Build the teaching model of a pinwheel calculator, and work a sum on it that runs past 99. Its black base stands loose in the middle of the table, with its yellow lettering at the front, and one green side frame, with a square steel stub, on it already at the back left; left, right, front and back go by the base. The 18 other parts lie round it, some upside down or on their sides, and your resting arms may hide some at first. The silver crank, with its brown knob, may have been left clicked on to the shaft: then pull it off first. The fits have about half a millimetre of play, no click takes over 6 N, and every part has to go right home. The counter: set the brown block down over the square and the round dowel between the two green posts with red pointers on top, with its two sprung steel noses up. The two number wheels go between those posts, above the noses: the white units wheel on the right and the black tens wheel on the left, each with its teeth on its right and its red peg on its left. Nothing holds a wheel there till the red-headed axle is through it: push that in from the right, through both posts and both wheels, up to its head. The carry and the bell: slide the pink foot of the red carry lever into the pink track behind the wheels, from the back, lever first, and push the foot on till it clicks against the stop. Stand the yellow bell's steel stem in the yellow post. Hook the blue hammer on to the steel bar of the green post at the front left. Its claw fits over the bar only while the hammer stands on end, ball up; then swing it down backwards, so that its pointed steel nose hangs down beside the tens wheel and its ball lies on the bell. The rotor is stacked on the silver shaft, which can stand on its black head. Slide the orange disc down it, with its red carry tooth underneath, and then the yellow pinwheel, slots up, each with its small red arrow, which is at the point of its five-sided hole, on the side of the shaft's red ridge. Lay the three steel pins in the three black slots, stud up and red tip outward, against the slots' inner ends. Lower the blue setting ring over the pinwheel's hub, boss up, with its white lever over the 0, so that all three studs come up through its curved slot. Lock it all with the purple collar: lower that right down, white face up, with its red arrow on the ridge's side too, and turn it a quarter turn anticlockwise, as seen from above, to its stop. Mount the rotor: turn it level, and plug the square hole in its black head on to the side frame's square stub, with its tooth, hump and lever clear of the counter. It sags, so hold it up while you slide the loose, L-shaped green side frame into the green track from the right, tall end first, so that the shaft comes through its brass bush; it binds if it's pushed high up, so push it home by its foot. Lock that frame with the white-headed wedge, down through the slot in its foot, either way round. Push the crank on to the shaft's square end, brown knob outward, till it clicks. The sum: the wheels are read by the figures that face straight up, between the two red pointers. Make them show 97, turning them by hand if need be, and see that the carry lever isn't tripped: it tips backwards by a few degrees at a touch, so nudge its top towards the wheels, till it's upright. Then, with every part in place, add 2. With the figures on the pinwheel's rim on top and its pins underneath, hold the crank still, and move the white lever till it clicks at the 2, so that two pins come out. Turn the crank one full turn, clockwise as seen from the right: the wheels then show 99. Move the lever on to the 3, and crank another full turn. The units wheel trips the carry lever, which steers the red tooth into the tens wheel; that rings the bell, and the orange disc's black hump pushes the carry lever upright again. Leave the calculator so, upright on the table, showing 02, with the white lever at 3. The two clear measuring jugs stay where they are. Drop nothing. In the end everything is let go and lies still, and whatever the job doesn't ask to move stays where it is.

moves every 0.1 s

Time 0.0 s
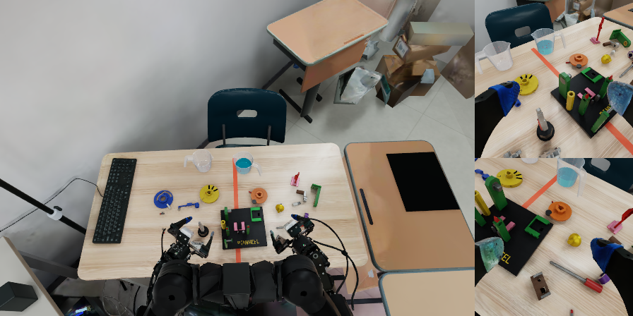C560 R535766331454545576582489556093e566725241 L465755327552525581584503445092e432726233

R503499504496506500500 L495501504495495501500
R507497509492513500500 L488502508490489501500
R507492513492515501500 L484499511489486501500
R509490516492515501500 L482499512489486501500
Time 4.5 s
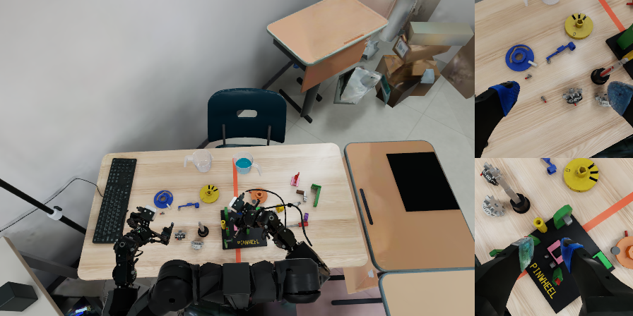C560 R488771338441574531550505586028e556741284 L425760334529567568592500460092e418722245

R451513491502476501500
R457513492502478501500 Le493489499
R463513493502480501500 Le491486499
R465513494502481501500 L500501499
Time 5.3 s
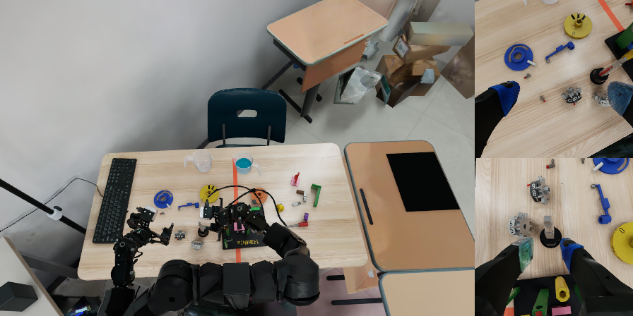C560 R462781334431572502505501600028e541739300 L425760334530567568592500460092e417719244

Le495492500
hold
R498499499
R498499499
hold
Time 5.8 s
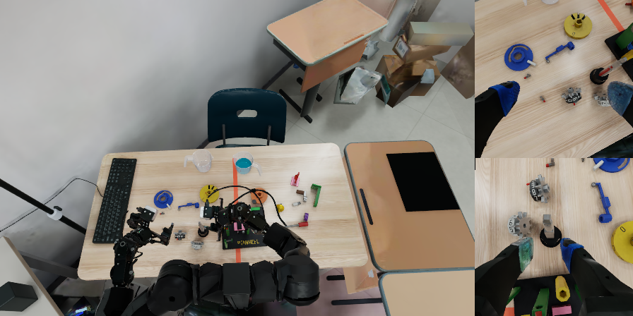C560 R462781334431572502505501600028e541739300 L425760334530567568592500460092e416718245

hold
hold
hold
R496503500
R491506501
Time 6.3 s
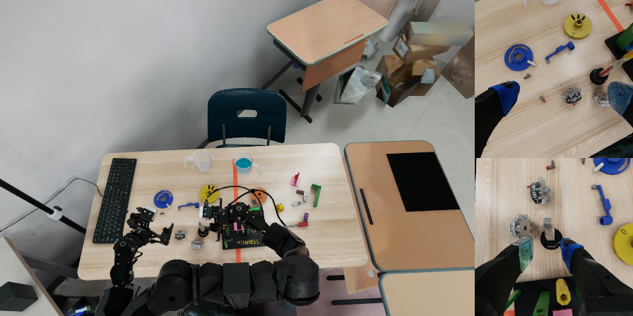C560 R460781334430571502505502600028e540738301 L425760334530567568592500460092e415718245

R494505502
R496505501e501492511
R496506502e502491513
R496507502
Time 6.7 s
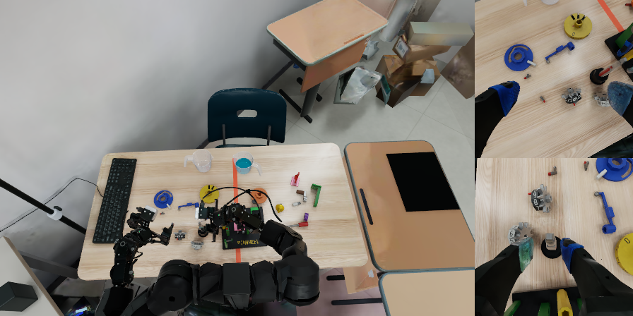C560 R457783334429571502504502600028e539737304 L425760334530567568592500460092e415718245

R500506502
R498504500
R496504500e499495506
R495506500e497495507
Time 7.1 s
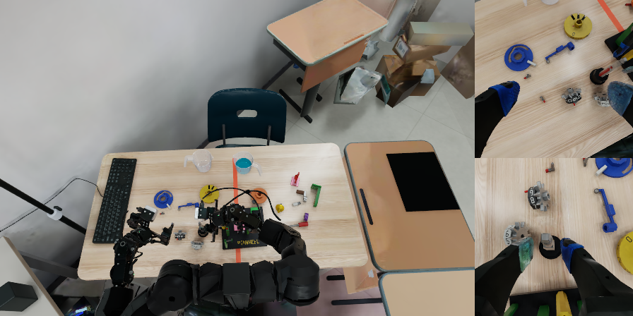C560 R456785334430571502505502600028e538736305 L425760334530567568592500460092e415718245

R497505502
R499503501
hold
R501500501500500501472
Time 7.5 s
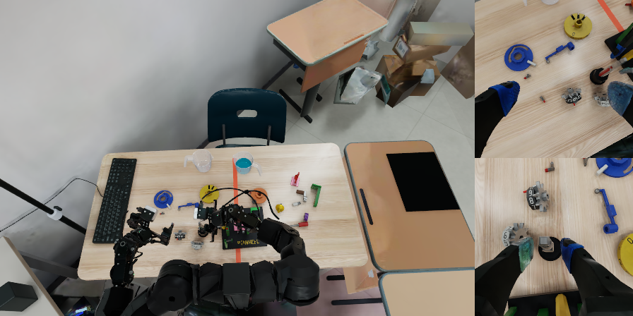C560 R455786334430571502505502600028e537735306 L425760334530567568592500460092e415718245

R501500501500500501472
R502501500500500500486
R501501500500500500489
R500501499500499500489
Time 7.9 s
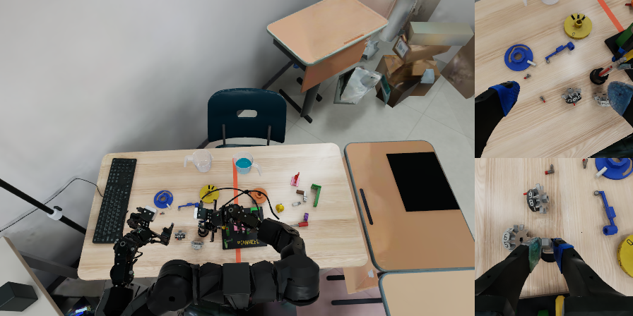C560 R455785334429570502505502600012e537735306 L425760334530567568592500460092e415718245

R500501500500500500489
hold
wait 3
R501487501
R502473501500502499490
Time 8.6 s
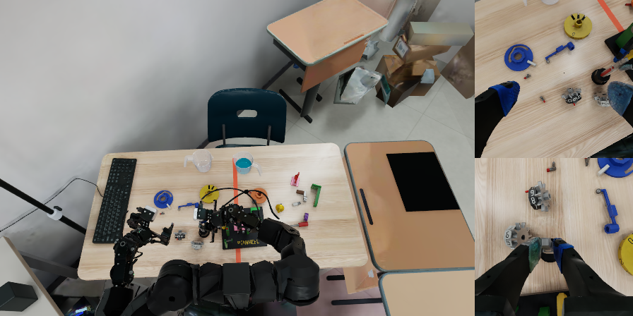C560 R456784333431573502505502600012e538735306 L425760334530567568592500460092e415718245

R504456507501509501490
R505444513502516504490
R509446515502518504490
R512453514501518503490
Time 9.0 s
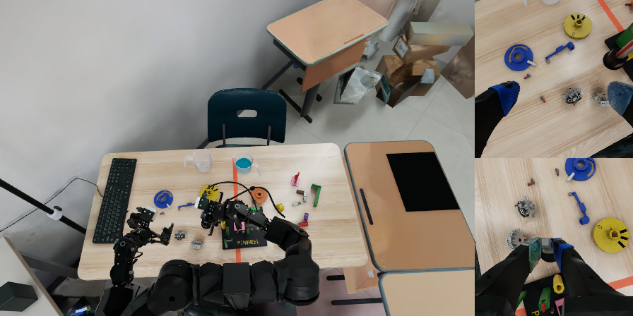C560 R460766339433572519528501596009e543734305 L425760334530567568592500460092e415718245

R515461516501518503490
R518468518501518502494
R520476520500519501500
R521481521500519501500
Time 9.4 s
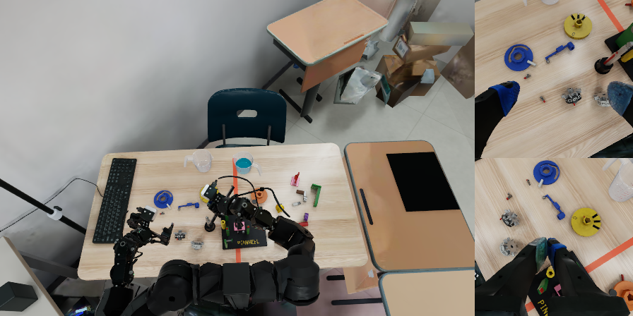C560 R468756347440571536553502585000e546734305 L425760334530567568592500460092e415718245

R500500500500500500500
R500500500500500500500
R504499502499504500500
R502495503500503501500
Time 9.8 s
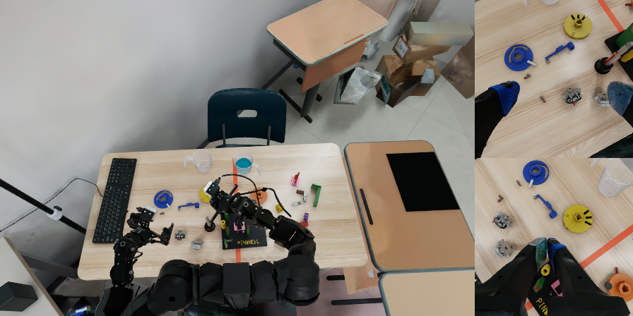C560 R469755348442572538556501583000e547734305 L425760334530567568592500460092e415718245

R499497500
R500498500
hold
R503510492502495505528
R507523485504490509528
R511528484502492507519
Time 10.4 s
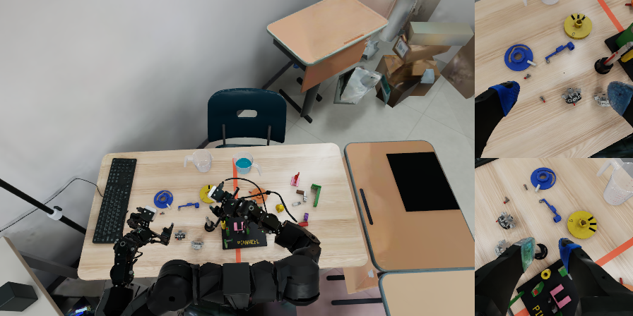C560 R470757347434565537550501587025e551735301 L425760334530567568592500460092e415718245

R508528485502493506500
R505529486503492507500
R506533484501493506500
R507528488500495503500
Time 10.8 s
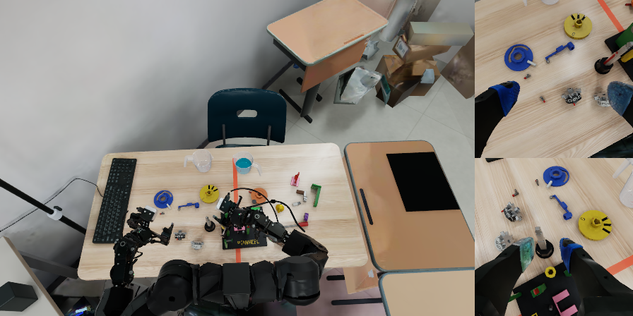C560 R472768341424556533541502591027e557737294 L425760334530567568592500460092e415718245

R500520493501496503500
R495516497501496503500
R494516497500497502500
R493511497500497502500
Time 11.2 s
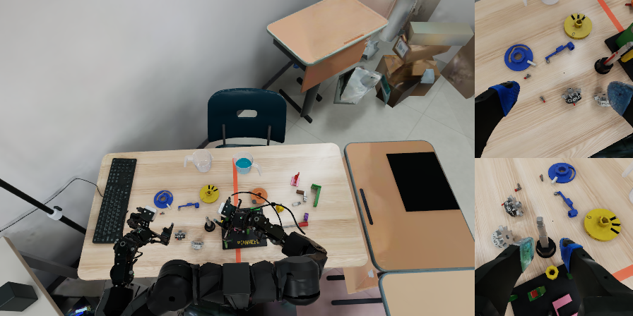C560 R472775340421553530536501593027e557738293 L425760334530567568592500460092e415718245

R494509498
R496508498500498501500
R495507498501498502500
R496507498
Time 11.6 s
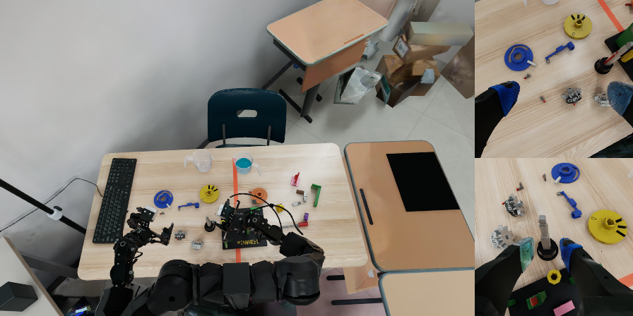C560 R470779339419551528534501594027e555739293 L425760334530567568592500460092e415718245

R496507498500498502500
R496504498
R498503499
R498500499
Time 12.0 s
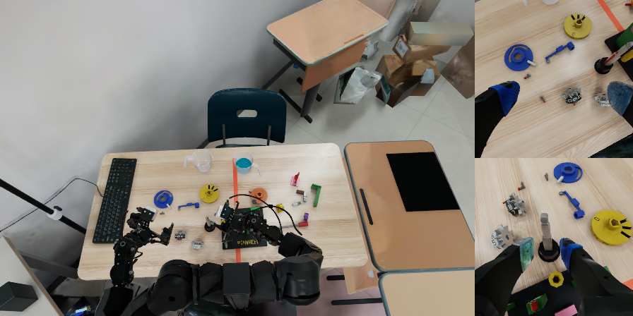C560 R469780339418550527533502595027e553739293 L425760334530567568592500460092e415718245

hold
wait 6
R496504501
R492507502500499499500
R490508502
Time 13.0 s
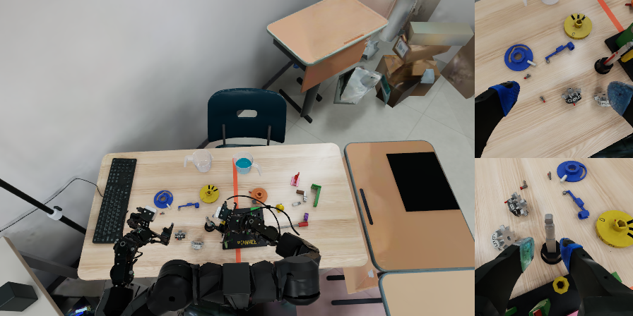C560 R466783338418551526531503595027e551740294 L425760334530567568592500460092e415718245

R492505504
R494505503
R497503502
R497502503
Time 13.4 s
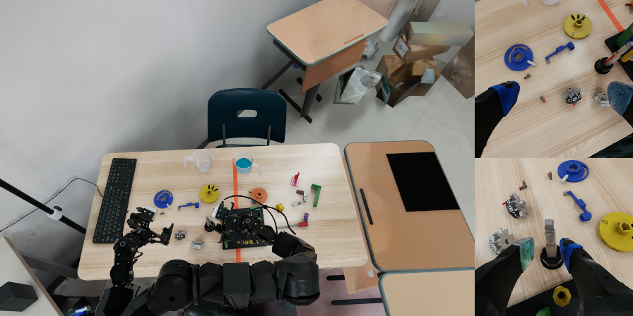C560 R464784339418551526531503595027e548740295 L425760334530567568592500460092e415718245

R495502504
R494503503
R495503503
R498502503
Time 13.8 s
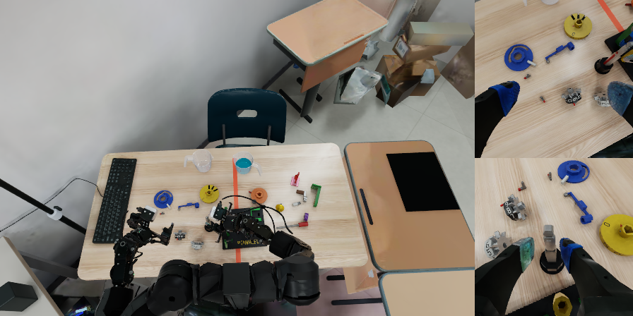C560 R462786339418551525531503595027e546740296 L425760334530567568592500460092e415718245

R499499502
R500499501501500500473
R500499501501500500473
R500499501500500500486
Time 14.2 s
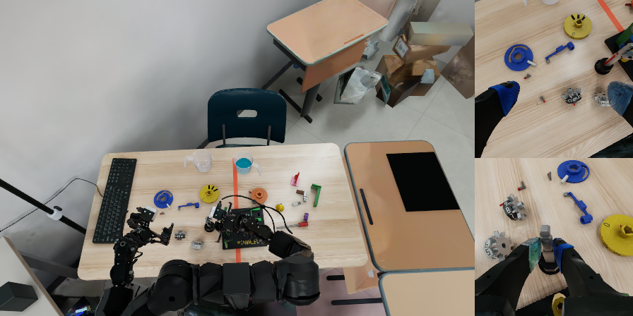C560 R462786340418551526531502595012e546740296 L425760334530567568592500460092e415718245

R500499502500500500489
R500499502501500500489
R500499501500500500489
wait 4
R501485501500501501490
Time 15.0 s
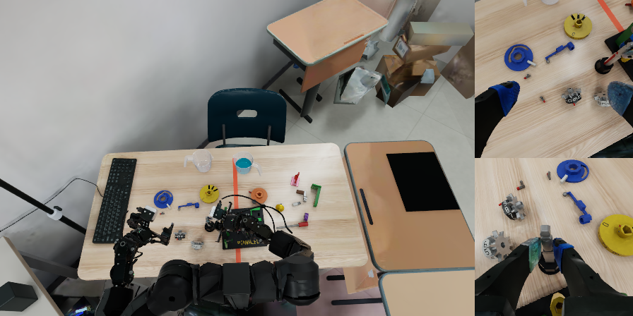C560 R462786340418552525530502595012e546740296 L425760334530567568592500460092e415718245

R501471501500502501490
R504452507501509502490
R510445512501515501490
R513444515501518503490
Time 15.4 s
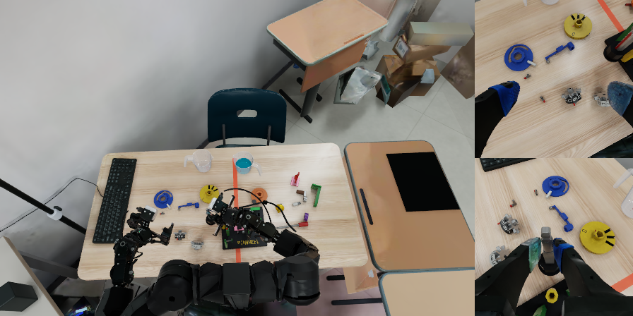C560 R465767344423551538545501589006e551739295 L425760334530567568592500460092e415718245

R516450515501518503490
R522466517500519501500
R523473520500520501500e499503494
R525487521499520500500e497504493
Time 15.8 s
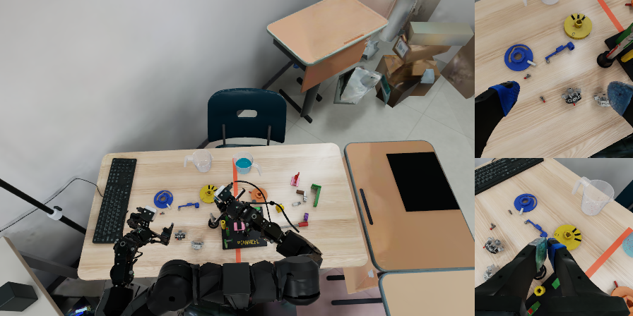C560 R474753353436550559568501574000e552739294 L425760334530567568592500460092e415718245

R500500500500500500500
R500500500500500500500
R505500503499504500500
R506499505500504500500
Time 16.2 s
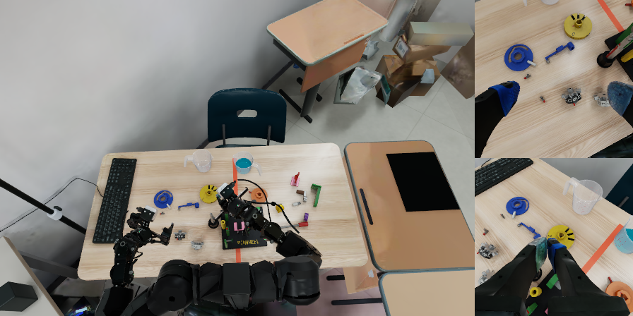C560 R475752354438549561570501571000e552740293 L425760334530567568592500460092e415718245

hold
R501502499
R501502499
R515508497497500496525
R528514494494498493525
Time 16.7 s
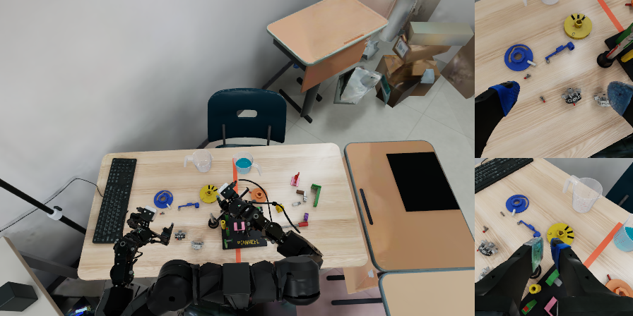C560 R477754354439552559570501572015e553739293 L425760334530567568592500460092e415718245

R535518493492498491517
R521511495495499494500
R513515490495498494500
R514525484492496491500
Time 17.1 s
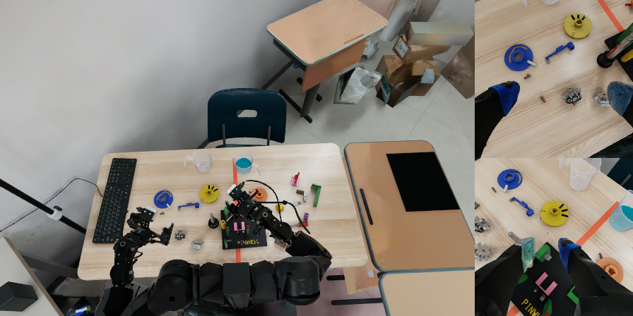C560 R486759351443563553568500573024e559737292 L425760334530567568592500460092e415718245

R515526484491497490500
R502527485491497491500
R492532484491497490500
R488532485492497491500
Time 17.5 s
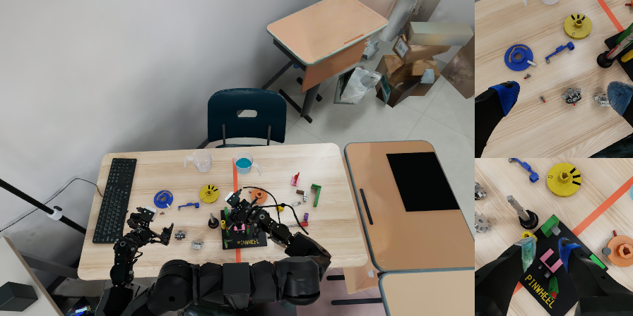C560 R487772344451576542565500576024e557738292 L425760334530567568592500460092e415718245

R482527490493498492500
R478525494494499493500
R476521495495498494500
R485518497496499495500
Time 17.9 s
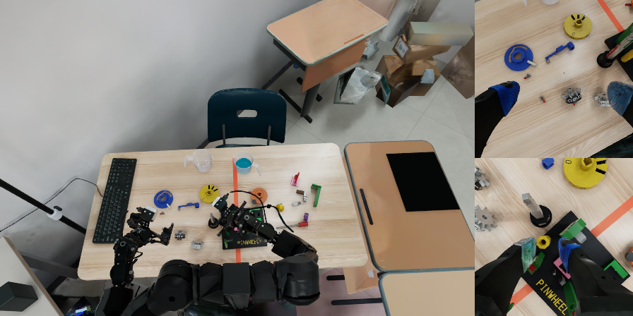C560 R478781341456583534563501578024e548740295 L425760334530567568592500460092e415718245

R488514500497500496500
R489513501498500497500
R489510501
R493509500499500498500
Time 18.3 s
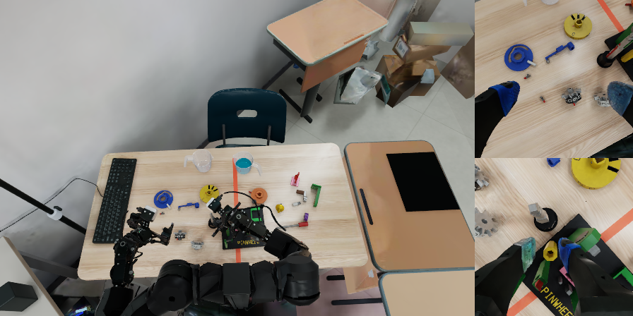C560 R474785341459586532563501578024e543740297 L425760334530567568592500460092e415718245

R494507500
R494506501499499499500
R494506501
R494505501499500498500
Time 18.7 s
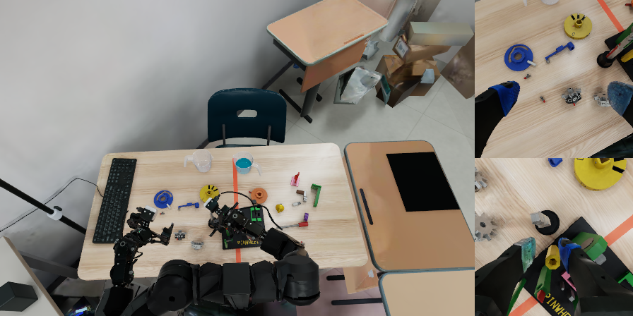C560 R472787342460587530563501578024e540740298 L425760334530567568592500460092e415718245

R494505499
R496503500
R499503500
Re501498504
